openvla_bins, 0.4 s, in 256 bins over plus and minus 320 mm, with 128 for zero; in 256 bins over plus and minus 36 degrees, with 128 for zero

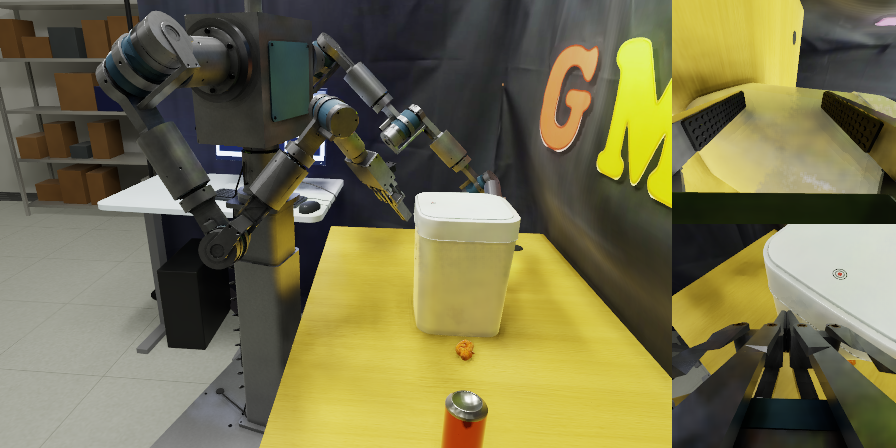R 168 -24 1119, 54 56 62, 58 29 -76, 0. L 418 91 1159, -18 65 -74, 1 -75 -66, 93. Base. Camera 620, 0 -94 -34

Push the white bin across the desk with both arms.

129 107 112 129 79 109 0 128 128 128 128 129 128 254 128 128 128
